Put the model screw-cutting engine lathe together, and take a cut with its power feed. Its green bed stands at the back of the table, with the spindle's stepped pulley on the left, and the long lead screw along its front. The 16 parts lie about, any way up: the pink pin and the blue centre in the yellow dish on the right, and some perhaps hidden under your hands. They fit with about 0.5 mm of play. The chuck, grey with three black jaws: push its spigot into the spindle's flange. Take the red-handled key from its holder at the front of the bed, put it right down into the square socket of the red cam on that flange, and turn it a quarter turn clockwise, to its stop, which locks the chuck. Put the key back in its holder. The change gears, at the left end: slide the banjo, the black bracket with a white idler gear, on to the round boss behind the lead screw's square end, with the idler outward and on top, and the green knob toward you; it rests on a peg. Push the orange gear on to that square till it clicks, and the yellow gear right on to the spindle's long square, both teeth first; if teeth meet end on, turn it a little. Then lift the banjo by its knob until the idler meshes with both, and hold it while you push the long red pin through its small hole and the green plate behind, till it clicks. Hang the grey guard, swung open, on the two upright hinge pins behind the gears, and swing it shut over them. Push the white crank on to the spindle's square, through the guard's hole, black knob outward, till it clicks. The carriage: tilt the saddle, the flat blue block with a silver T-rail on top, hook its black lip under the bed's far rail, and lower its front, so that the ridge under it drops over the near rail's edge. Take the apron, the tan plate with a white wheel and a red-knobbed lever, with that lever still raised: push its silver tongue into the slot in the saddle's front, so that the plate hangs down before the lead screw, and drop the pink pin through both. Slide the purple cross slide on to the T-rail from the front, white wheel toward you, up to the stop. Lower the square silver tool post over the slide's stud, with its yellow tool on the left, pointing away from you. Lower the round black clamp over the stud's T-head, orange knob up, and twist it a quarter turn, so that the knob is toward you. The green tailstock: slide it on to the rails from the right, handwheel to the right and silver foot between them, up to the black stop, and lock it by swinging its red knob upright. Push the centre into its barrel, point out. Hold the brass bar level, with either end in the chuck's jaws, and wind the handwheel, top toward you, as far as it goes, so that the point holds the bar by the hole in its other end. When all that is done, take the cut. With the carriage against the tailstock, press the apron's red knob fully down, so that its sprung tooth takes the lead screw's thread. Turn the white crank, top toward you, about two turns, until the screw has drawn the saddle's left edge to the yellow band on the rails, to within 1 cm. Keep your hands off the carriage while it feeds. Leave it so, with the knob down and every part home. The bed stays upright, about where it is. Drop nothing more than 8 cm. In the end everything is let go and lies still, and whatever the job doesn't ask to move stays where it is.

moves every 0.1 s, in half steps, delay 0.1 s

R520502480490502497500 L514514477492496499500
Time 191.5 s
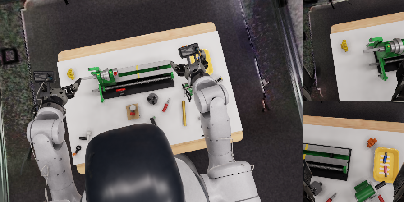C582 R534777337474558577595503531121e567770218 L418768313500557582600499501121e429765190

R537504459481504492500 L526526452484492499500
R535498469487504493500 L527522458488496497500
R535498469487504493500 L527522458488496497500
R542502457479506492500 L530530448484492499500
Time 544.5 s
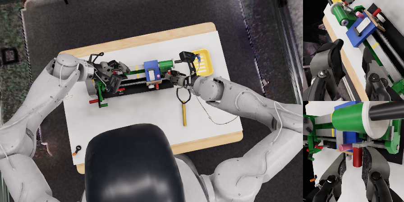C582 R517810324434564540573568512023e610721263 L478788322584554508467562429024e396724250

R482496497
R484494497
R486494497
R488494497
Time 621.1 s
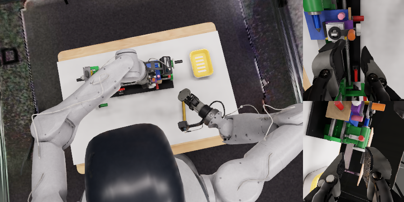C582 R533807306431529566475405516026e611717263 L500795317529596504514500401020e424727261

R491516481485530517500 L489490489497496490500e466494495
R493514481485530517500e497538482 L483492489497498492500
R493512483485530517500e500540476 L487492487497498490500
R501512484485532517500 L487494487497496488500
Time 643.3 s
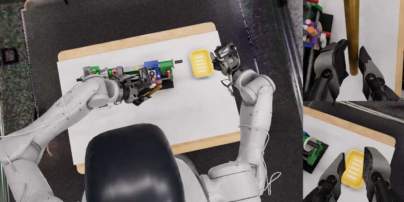C582 R562782343448547572581499559025e587763220 L499791301571571506528480406014e397732245

R472530494512468501500e545476518 L471500560513504535490
R470526494512468503500e552470524 L471504562513504535490
R475532490510466499500 L471504564515504533490
R471530492510466501500 L471508560513502533490
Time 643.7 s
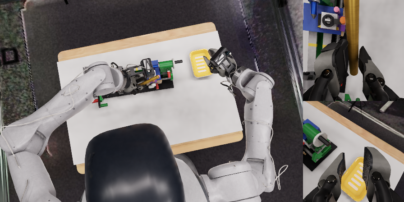C582 R555787341431538561564493576025e594759224 L493792313551585511529495404014e403726253

R470526498512468503500e552458548 L469512558513502535490
R472528494510466501500e558448557 L473518556513504535490e548490528
R477534490510466497500 L474522554513504535490e552494524
R476528494512468499500 L478528544511502533490
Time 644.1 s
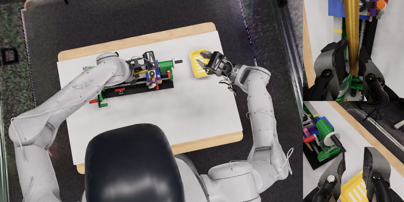C582 R548792340417531546544487589025e601753234 L486795324528594519526511404014e411723259

R474526496510468501500e508466571 L481532539511502533490
R486516499506480498500e512468551 L490522523508502521490
R492514499506484498500 L495522514505502514490
R486514497508480501500 L493526513505502514490
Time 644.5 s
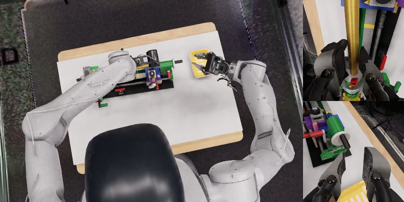C582 R543796338409528532527480594025e602748245 L483801331510596524521522405014e420722263

R484516499506482500500 L495526510505502512490
R488508501504488500500e495482538 L498518504503500508490
R490508499504490500500e495482534 L498516500
R494510498504488498500 L498516500
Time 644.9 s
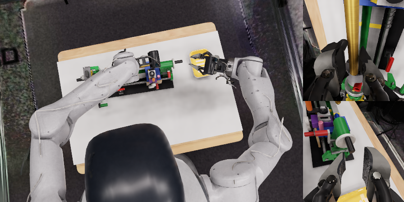C582 R540798338406525523517476596025e600745253 L482805332504596527519526405014e424723263

R494510500504490500500 L498518500
R488508499504490502500 L500516500
R488510497502490500500 L500516500
R488508499504490500500 L500516500
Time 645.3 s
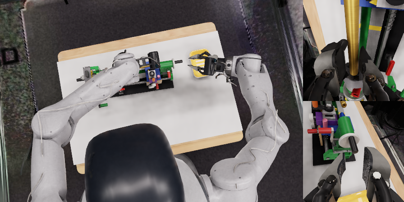C582 R539800337404525516509473596025e597744259 L482808332503596527519526405014e425724263

R492504499502494500500 L498512498
R496502502e497490514 L500504498
Re501490510
R504504498
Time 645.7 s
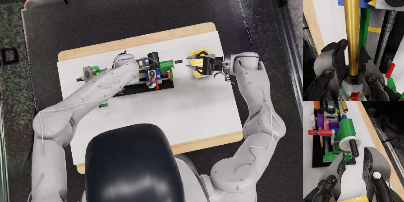C582 R537800337404524513506472596025e595743262 L482810332503596527519526405014e426725263

R504502498
hold
hold
hold
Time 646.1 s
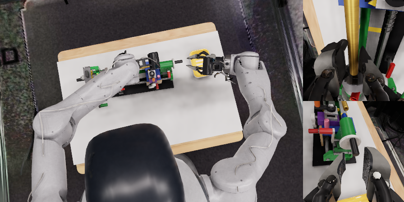C582 R538801337404524513506472596025e595743262 L482810332503596527519526405014e426725263

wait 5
L496504500500502498490
L494508498500502494490
L490510497498502500490
L490508497498502506490
L494504500499504512490
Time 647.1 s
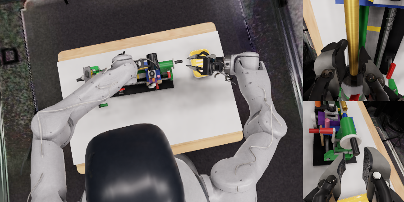C582 R538801337404524513506472596025e596743262 L481811332505596527518525405014e425725262

L494502500499504514490
L496500502499502508490
L494500504
L492500503
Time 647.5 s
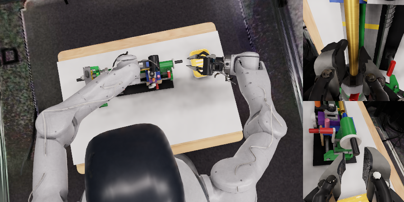C582 R538801337404524513506472596025e596743262 L480812331499597526514525404014e427725263

L492498501
L490498501
L488500503
L490500501
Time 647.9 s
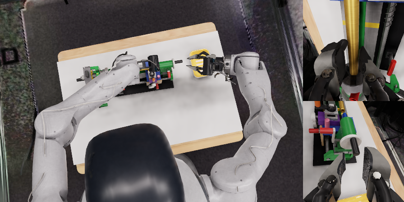C582 R538801337404524513506472596025e596743262 L480812331499597526514526404014e427725263

L490500501
L490500501
L492500501
L492502501
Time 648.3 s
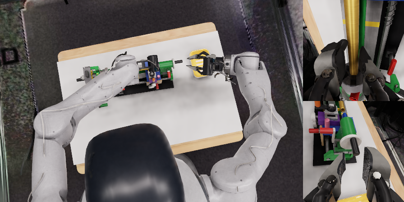C582 R538801337404524513506472596025e596743262 L480812331499597526514526404014e426725263

L492502501
L492502501
L492502501
L492502501
L492502501
L496500502500498502490
L498500502500496504490
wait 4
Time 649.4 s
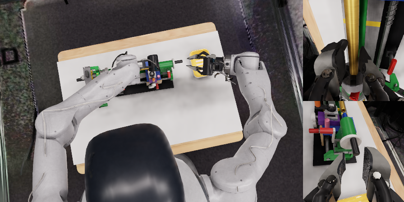C582 R538801337404524513506472596025e596743262 L479812331498597526515526405014e427725263

R498504502509496493500
R494510505517492483500
R494506505517492485500
R492504505517494485500
R494510505518492481500
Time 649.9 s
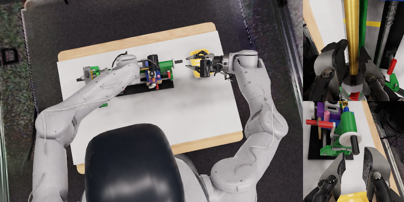C582 R537803338406532512499462593025e596742262 L479812331498597526515526405014e427725263

R494506504515492487500
R494504505513496489500
R492506505513496487500
R490506503513494489500
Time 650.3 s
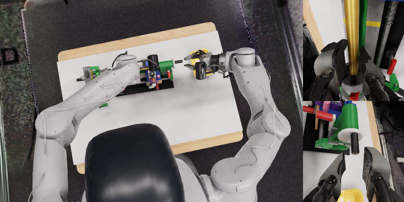C582 R536805339409541512491453588025e598741262 L479812331498597526515526405014e427725263

R490504503506496495500
R488504503
R484506503
R488504501
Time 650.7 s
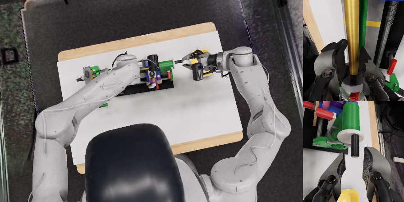C582 R534806340411544512487450586025e598741262 L479812331498597526515526405014e427725263

R490504501
R488504503
R486504503
R488504503
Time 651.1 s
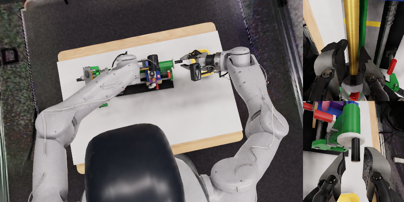C582 R532807340411544512487450586025e596742262 L479812331498597526515526405014e427725263

R494502502
R496500502
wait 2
R498500502500500500495
R498500502500500500495
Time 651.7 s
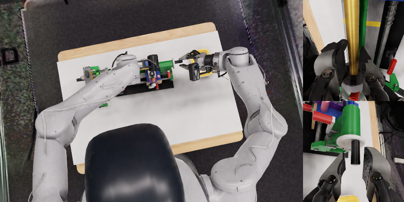C582 R531807340411544512487450586024e596742262 L479812331498597526515526405014e427725263

R498500502500500500493
R500500502500500500493
R500500500500500500493
R500500500500500500493
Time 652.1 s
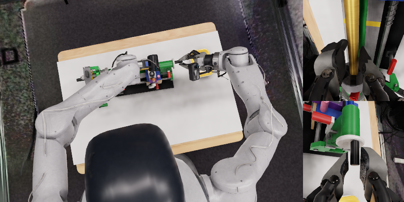C582 R531807340411544512487450586015e596742263 L479812331498597526515526405014e427725263

R498500500500500500495
R498500500500500500495
R500500500500500500495
R500500500500500500506
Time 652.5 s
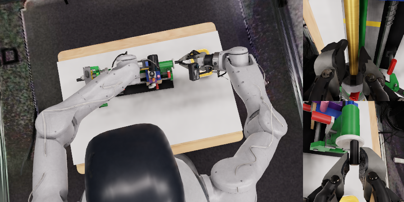C582 R531807340411544512487450586013e596742263 L479812331498597526515526405014e427725263

hold
hold
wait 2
R500500494
R501500488
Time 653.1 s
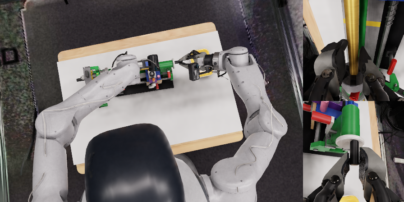C582 R531807340411544512487450586013e596742262 L479812331498597526515526405014e427725263

R501504484
R501506484
R501504492
R500504494
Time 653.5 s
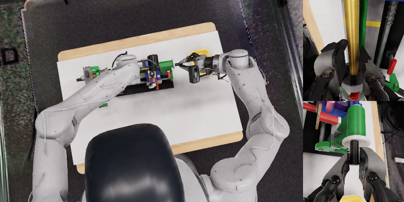C582 R531808337411544512487450586013e597742261 L479812331498597526515526405014e427725263

R501506492
R501506492
R500508494
R500510496
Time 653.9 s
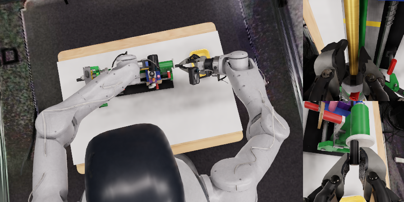C582 R531810337411544512487450586013e597743260 L479812331498597526515526405014e427725263

R500514496
R500518496
R500512498
R498512500
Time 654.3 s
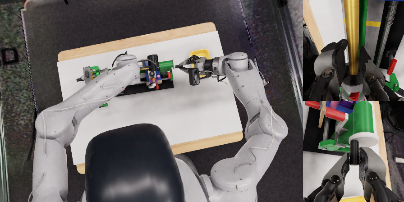C582 R531812336411543512487450586013e596743260 L479812331498597526515526405014e427725263

R498514502
R498510502
R498510504
R496512506
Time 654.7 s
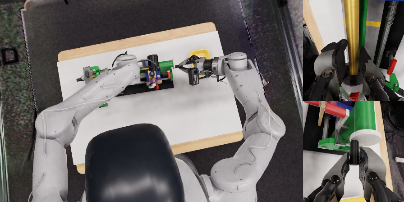C582 R531813337411543512487450586013e595744261 L479812331498597526515526405014e427725263

R496508504
R496506506
R493508509
R493506507
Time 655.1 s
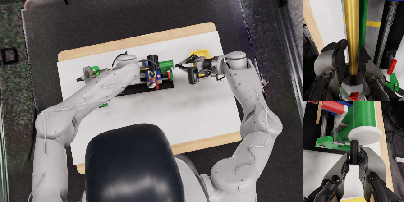C582 R531815338411544512487450586013e592744263 L479812331498597526515526405014e427725263

R493504507
R493502509
R494502505
R491500507
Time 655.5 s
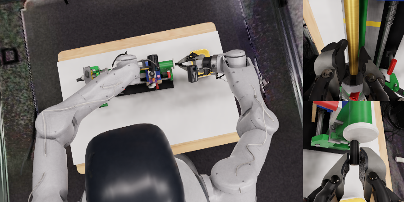C582 R531815340411544512487450586013e590744265 L479812331498597526515526405014e427725263

R491498509
R491498507
R492498505
R489494507
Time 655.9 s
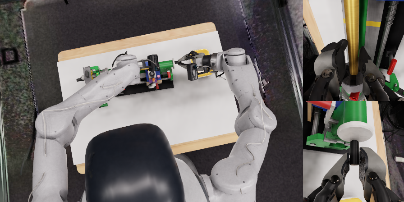C582 R530815342411544513487450586013e588744267 L479812331498597526515526405014e427725263

R490496505
R490492505
R490490505
R490490505
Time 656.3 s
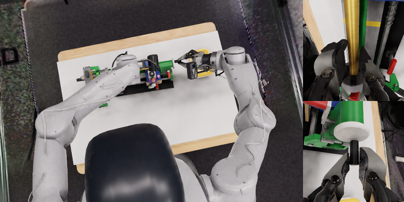C582 R530814343411544512487451586013e588744268 L479812331498597526515526405014e427725263

R490486505
R490484503
R490484503
R490482501
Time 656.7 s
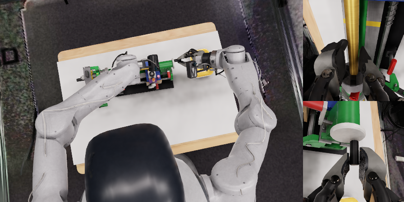C582 R530813344412545512487451586013e588743268 L479812331498597526515526405014e427725263

R490480499
R490484497
R493486493
R493484491
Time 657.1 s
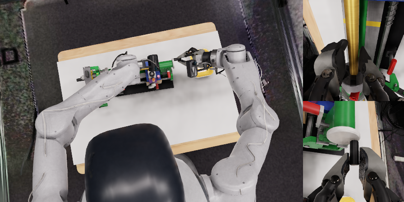C582 R530811344412545513487450586013e590743267 L479812331498597526515526405014e427725263

R493488491
R493490489
R493490485
R493492485
